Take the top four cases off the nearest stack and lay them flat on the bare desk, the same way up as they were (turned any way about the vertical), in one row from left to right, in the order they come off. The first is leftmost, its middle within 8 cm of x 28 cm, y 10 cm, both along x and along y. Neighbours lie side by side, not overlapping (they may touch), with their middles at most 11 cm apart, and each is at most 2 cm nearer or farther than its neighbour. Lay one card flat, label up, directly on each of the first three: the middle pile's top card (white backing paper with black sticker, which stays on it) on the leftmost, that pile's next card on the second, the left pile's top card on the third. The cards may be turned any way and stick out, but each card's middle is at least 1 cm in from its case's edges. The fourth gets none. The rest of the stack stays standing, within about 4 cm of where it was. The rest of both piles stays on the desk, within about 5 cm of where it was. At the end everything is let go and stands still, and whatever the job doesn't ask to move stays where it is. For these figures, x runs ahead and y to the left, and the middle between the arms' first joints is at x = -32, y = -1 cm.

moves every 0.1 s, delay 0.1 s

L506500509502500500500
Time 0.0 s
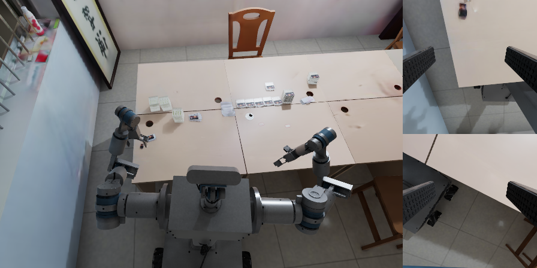C560 R616800380497597522584491553093e655776337 L411810404499600501600501496093e393780361

R498498502 L512503516503501500500
R498498502 L520504530505501500500
L527504540507501500500e501490510
L532504547509502500500e503489512
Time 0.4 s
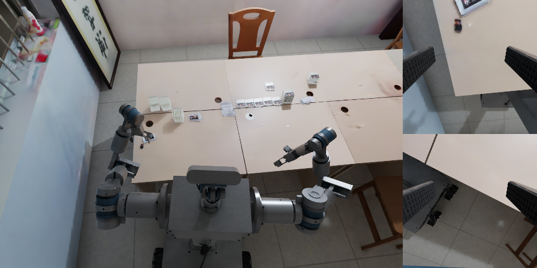C560 R616800379497597522584491553093e655776337 L417810414500600507600501496093e395778363

L533505551509503500500
L533504552509502500500
L535504552509502499500
L535504551509502499500
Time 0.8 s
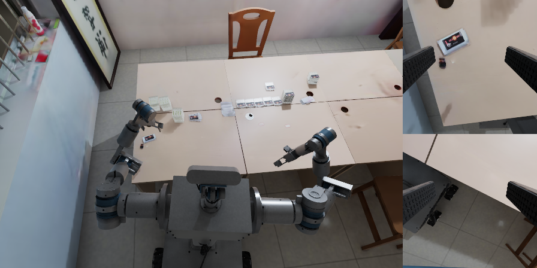C560 R616800379497597522584491553093e655776337 L431811435501598520600501492093e398773368

L534504551510502499500
L531504546509502499500
L527504540507502500500
L522504532506501500500
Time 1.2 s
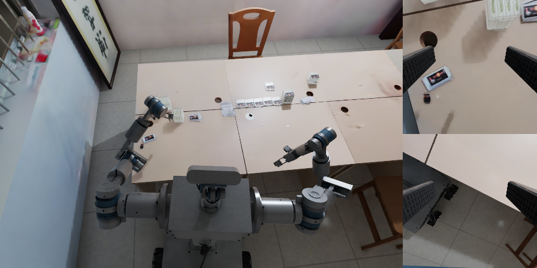C560 R616800380497597522584491553093e655776337 L445812455504594533599500490093e405769373

L519503526505501500500
L513504517503501500500
L509503511
L504503504
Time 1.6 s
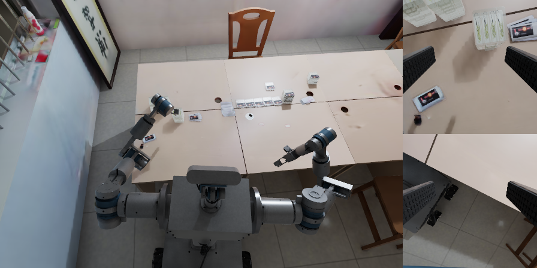C560 R616800380497597522584491553093e655776337 L452813465505592539599500488093e409767375

L502502500
L501503499
L501504499
L501504498
L500502499
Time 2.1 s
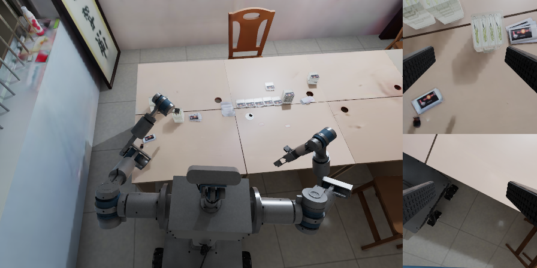C560 R616800380497597522584491553093e655776337 L452813466505592539599500488093e410766375

hold
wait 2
L502492501
L502485503
L509491514502497499500
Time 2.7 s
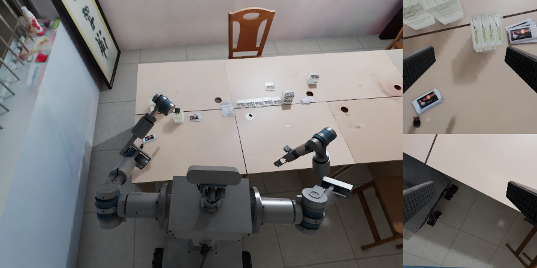C560 R616800380497597522584491553093e655776337 L453811467505592539599500488093e411766376

L514501522504494499500
L516512523503495500500
L515519522502496500500
L514515520502498500500
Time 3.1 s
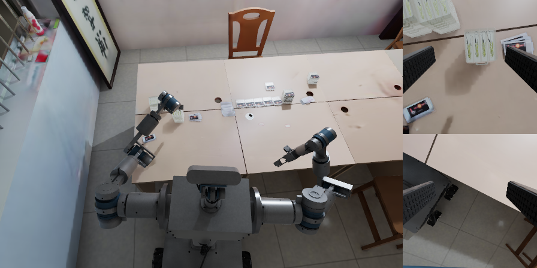C560 R616800380497597522584491553093e655776337 L457812473503591542600500494093e416763377

L513510518
L509505513
L506502509
L503500505
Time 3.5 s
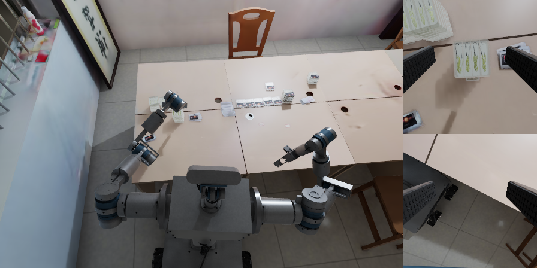C560 R616800380497597522584491553093e655776337 L463818481502590543600500496093e421760379

Le497495503
Le496496502
hold
hold
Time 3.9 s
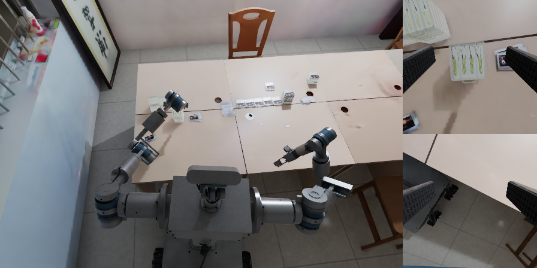C560 R616800380497597522584491553093e655776337 L464817481502590543600500495093e422758380

hold
L498507498500497500500
L496514496500495500500
L497518496500497500494
L499517498500498500494
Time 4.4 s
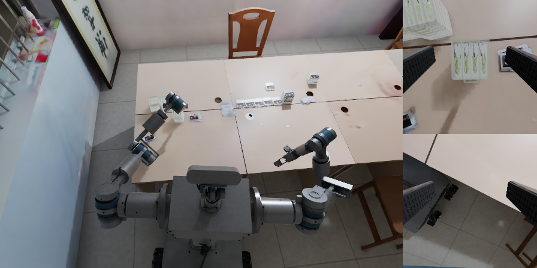C560 R616800380497597522584491553093e655776337 L463820481500590543600500500092e422759379

L499514499500499500493
L500510500e495500501
L500505500500500500473e495498502
L499502499500500500474
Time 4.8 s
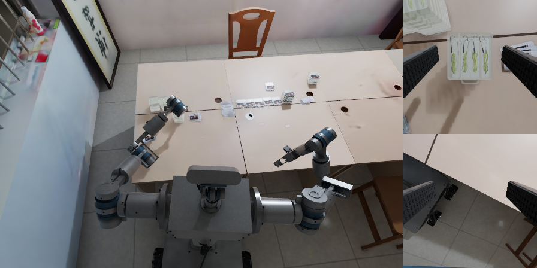C560 R616800380497597522584491553093e655776337 L463826480500590544600499501085e421762378

L500500500500500500483
L500500500500500500494
L500500500500500500494
L499501500500500500494
L500500500500500500504
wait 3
L500491499
L500481499
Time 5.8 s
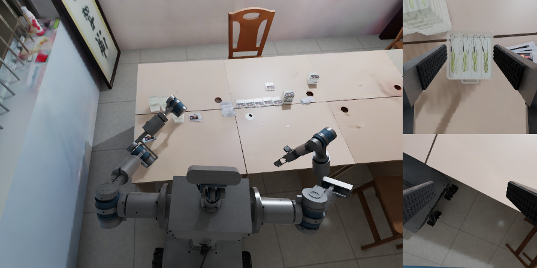C560 R616800380497597522584491553093e655776337 L463826480500590544600500501065e420762378

L502482492500508500500
L504488484500514500500
L504497475499520500500
L507501469500525500500
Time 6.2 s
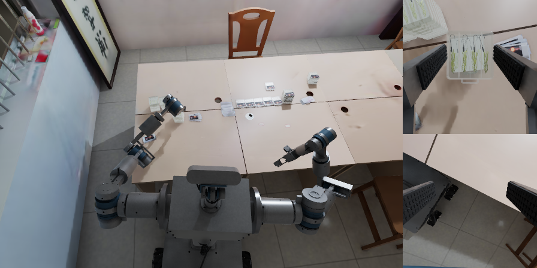C560 R616800380497597522584491553093e655776337 L465819476507590544599500485065e415763377

L506503467500526500500
L506503467499526500500
L505505470499524500500
L505508472500522500500
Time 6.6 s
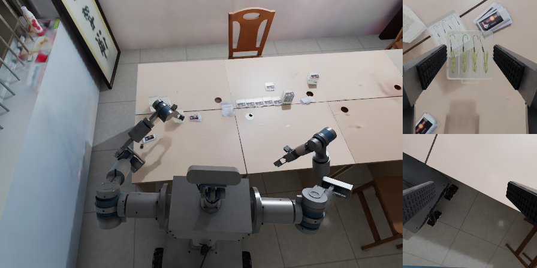C560 R616800380497597522584491553093e655776337 L467820462522590538586500448065e402768373

L506515472500522500500
L506519471499523500500
L506522470499525500500
L506524469500527499500
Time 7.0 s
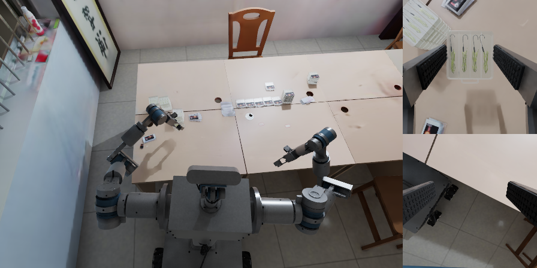C560 R616800380497597522584491553093e655776337 L469826450533590527562501421065e393771369

L505526471500523499500
L505527474499519500500
L504527483499512500500
L502526490499505500500
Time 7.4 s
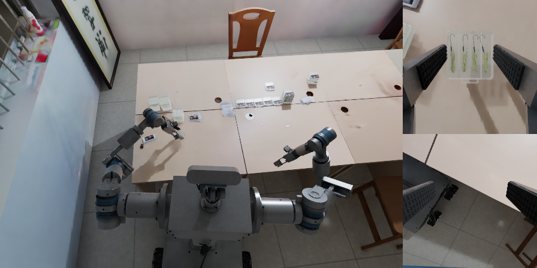C560 R616800380497597522584491553093e655776337 L471836439541590515534501406065e389773365

L501520495
L500513497
L500506499
hold
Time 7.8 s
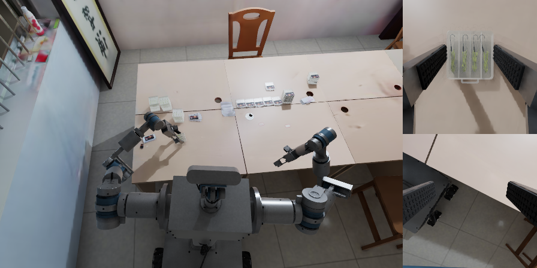C560 R616800380497597522584491553093e655776337 L471844437541590513531500405065e389776363

hold
hold
L500500500500500500514
L500500500500500500514
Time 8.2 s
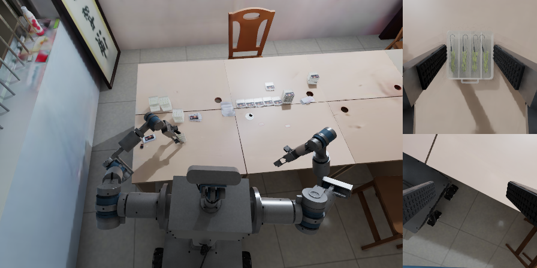C560 R616800380497597522584491553093e655776337 L471844437541590513531500405066e389776363

L500500500500500500511
hold
hold
hold
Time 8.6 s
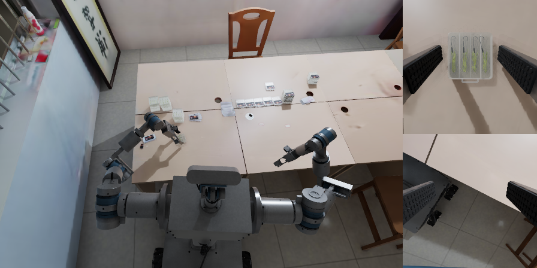C560 R616800380497597522584491553093e655776337 L471844437541590513531500405077e389775364

hold
L500491501
L500481502
L499465505
L498454507500498500500
L496456517501488500500
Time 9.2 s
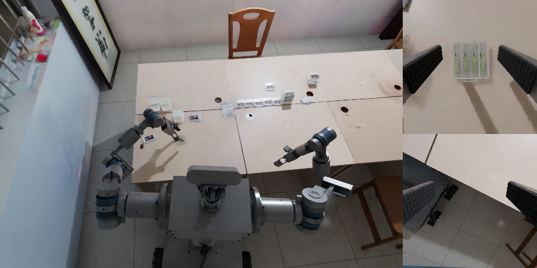C560 R616800380497597522584491553093e655776337 L472834438541590513531500405077e389772366

L495462525501480500500
L494479529501475500505
L494492530501472500505
L494497529500472500506
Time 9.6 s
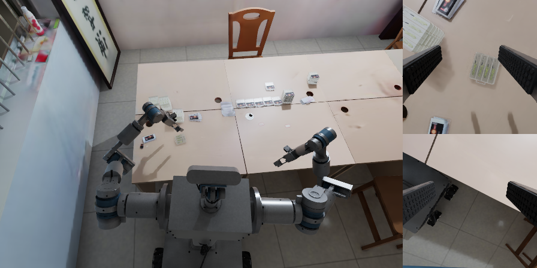C560 R616800380497597522584491553093e655776337 L469821449535590527560500420079e391768370

L494497529500472500500
L494497529500472500500
L494496529501472501500
L494496528501472501505e535496510
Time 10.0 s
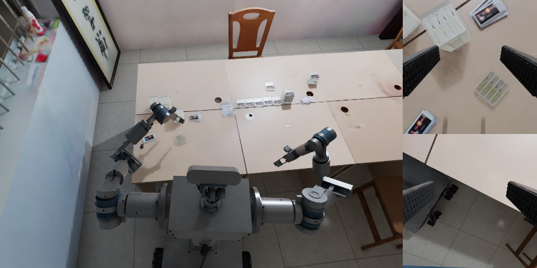C560 R616800380497597522584491553093e655776337 L466820461521590539589499454083e401769372

L495496528500473500505e537493510
L496497526500476500505
L496497525501479500500
L496500525500487500500
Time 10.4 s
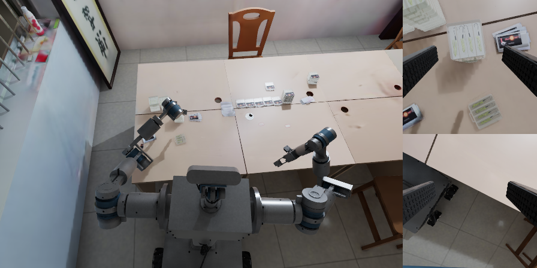C560 R616800380497597522584491553093e655776337 L464820471506590543599500487087e414766376

L496503526500493500500
L497502520500496500500
L498501513
L500500506
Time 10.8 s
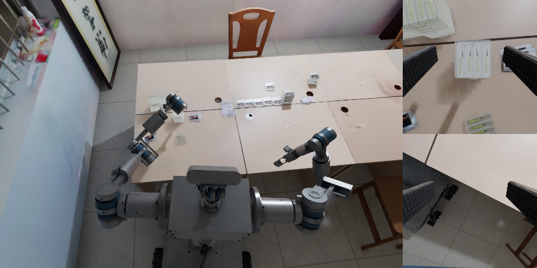C560 R616800380497597522584491553093e655776337 L462821481499590543600501501088e421759379

hold
Le496498501
Le496498501
hold
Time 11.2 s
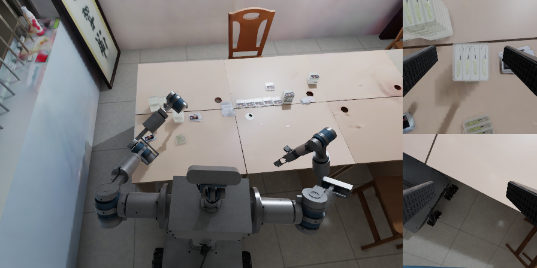C560 R616800380497597522584491553093e655776337 L463821482499590543600500501088e422757380

hold
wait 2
L500506498
L501513496
L500516496
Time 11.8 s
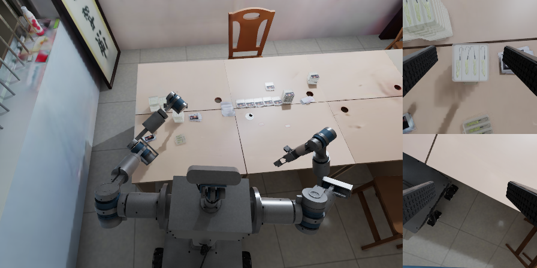C560 R616800380497597522584491553093e655776337 L463822482500590543600500501088e421758380

L500516497
L500513499500500500496
L500510500
L500505500500500500472
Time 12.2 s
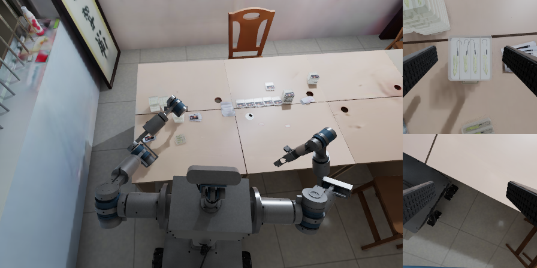C560 R616800380497597522584491553093e655776337 L463828481500590543600500501086e421761378

L500501500500500500474
L500500500500500500483
L500500500500500500494
L500500500500500500494
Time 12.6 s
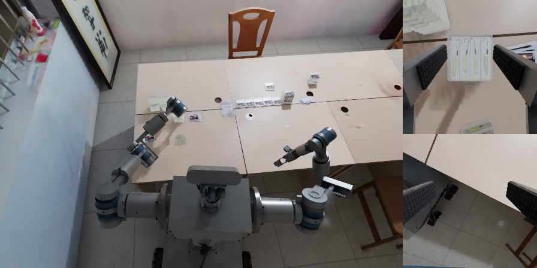C560 R616800380497597522584491553093e655776337 L463829481500590543600500501065e421761378

L500500500500500500494
L500500500500500500504
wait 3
L500491499
L501481499
L507482492501507500500
L513488484501514500500
L518497475499520500500
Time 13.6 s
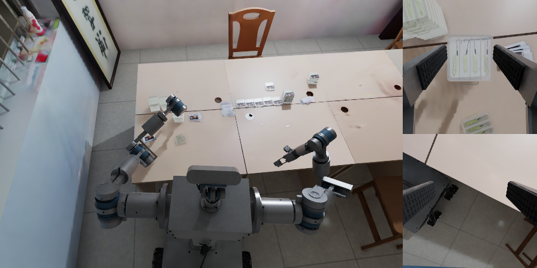C560 R616800380497597522584491553093e655776337 L466822479503589545600499494065e418762378

L523501470499524500500
L523504469500524500500
L522505470500524500500
L521507471499523500500
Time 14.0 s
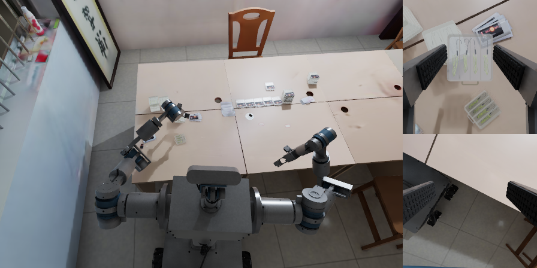C560 R616800380497597522584491553093e655776337 L474822467518590541592500460065e411767375

L520510471499522500500
L522513469500524499500
L524516467500527499500
L525517467500527500500
